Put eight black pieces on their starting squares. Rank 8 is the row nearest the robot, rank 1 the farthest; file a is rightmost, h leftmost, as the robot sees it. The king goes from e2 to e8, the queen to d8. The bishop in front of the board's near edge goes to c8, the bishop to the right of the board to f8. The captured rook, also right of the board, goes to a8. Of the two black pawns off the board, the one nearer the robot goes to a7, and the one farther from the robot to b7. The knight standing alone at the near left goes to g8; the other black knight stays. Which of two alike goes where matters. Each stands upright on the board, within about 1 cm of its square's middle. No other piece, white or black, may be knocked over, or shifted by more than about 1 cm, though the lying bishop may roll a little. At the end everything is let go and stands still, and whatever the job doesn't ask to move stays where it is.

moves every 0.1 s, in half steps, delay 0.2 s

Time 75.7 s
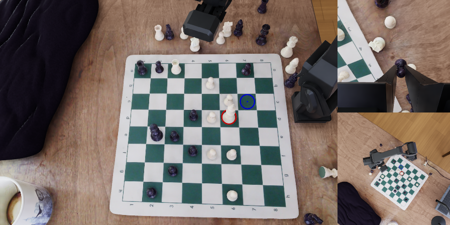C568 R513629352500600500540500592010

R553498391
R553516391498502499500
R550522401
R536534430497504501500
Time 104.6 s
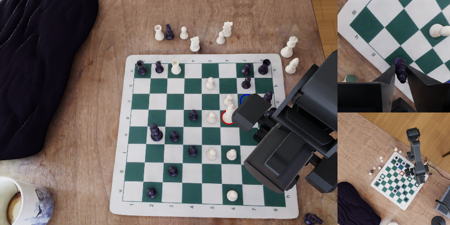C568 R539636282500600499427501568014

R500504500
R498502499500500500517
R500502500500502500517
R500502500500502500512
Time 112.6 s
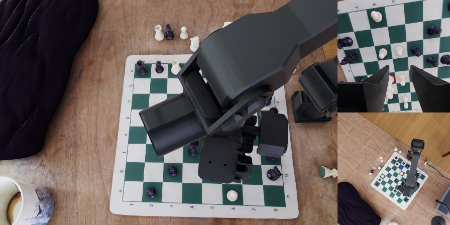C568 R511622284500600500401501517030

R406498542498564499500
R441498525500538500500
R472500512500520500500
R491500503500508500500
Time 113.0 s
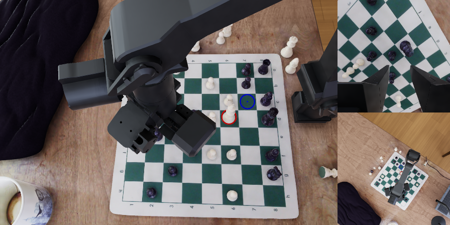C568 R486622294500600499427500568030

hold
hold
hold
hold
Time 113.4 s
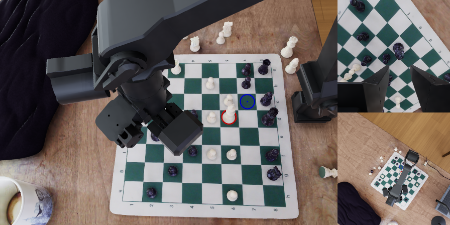C568 R484622295500600500431500572030

R495508494
R486518488
R488532489
R492538494
R498536499
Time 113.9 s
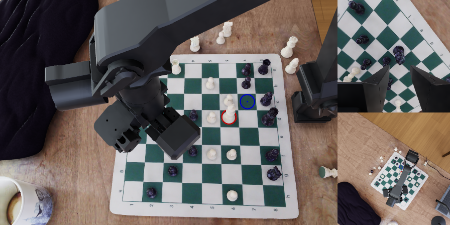C568 R483624294500600500431500572030

R500530500
R500518500
R500510500
R500504500500500500478
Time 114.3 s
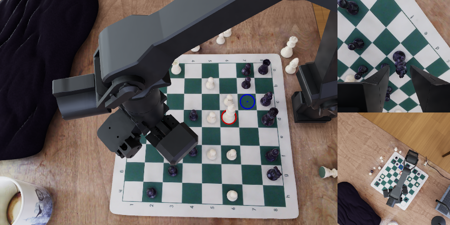C568 R482631293500600500431500572030

R500504500500500500478
R500502500500500500491
hold
hold
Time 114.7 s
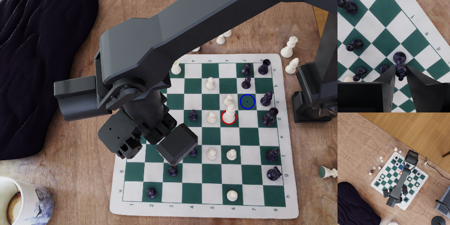C568 R482632293500600500431500572013

hold
R502488501
R502476501
R512448501
R523426499
R554442498499504502490
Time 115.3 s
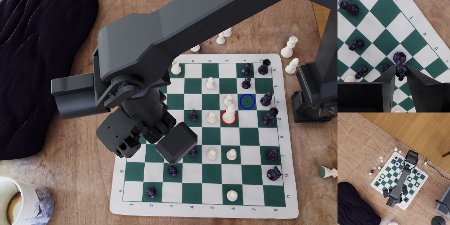C568 R482629293499600500431500572013

R583468496498508499490
R614494496499510497490
R632500495498512499490
R641504492498512499490
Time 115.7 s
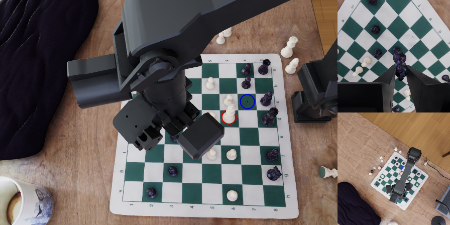C568 R494619293500600500433500575013

R641504492498512499490
R634512495498512499490
R625522494498512499490
R593534495498508499490
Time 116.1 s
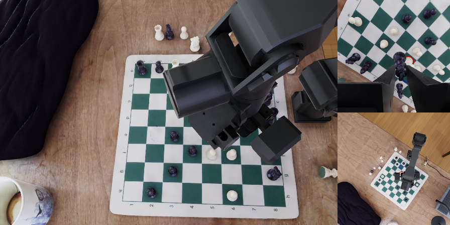C568 R522619292500600500440500580013

R561542496498506499490
R528542498
R511540498
R500532500
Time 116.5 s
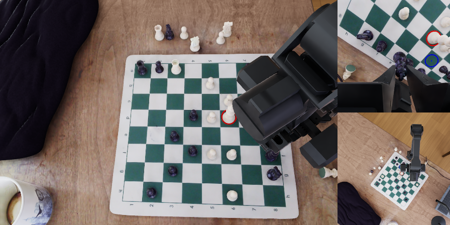C568 R539626291500600500444500583013

R500524500
R500512500
R500506500
R500502500500500500517
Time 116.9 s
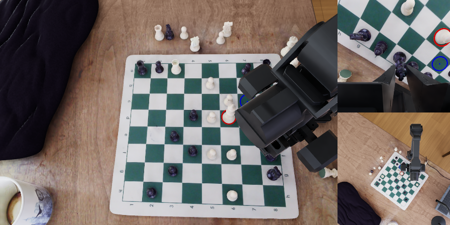C568 R539631291500600499445500583013

R500502500500500500517
R500500500500500500516
hold
hold
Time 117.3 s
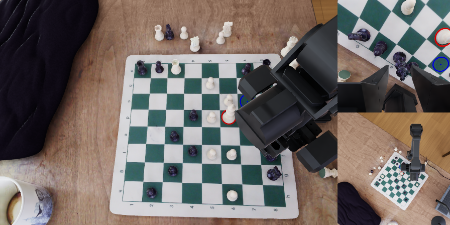C568 R539632291500600499445500583032

hold
hold
R498488499
R497476498
R483444489498500503516
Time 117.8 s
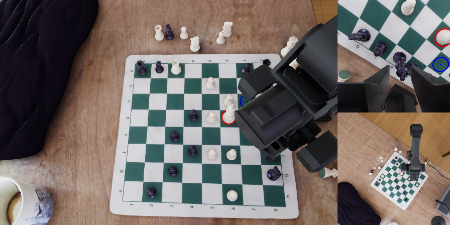C568 R539632291500600499445500583029

R472418481495500507516
R477430484495500507508
R492458494
R500484500
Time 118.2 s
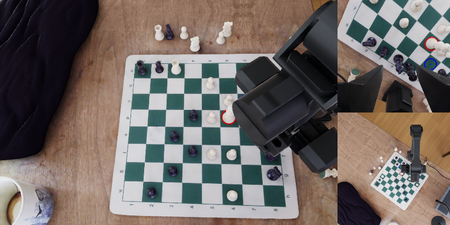C568 R535620289497600497445500583047

R500494500
hold
hold
hold
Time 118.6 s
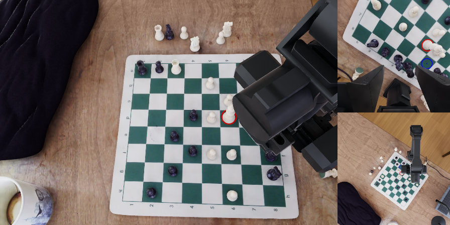C568 R535617288496600497444500583045

hold
hold
hold
hold
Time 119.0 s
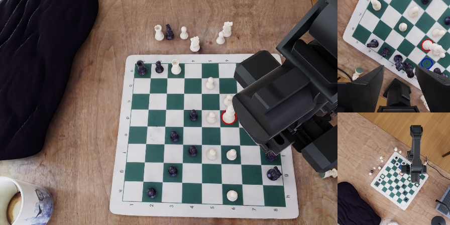C568 R535617288496600497444500583045

hold
hold
hold
hold
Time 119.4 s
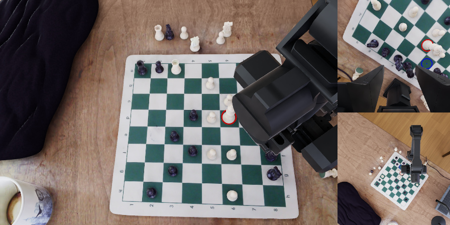C568 R535616288496600497444500583045

hold
hold
hold
hold
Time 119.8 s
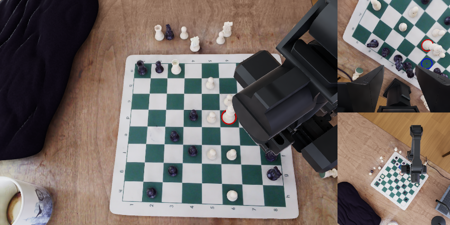C568 R535616288496600497444500583045

done
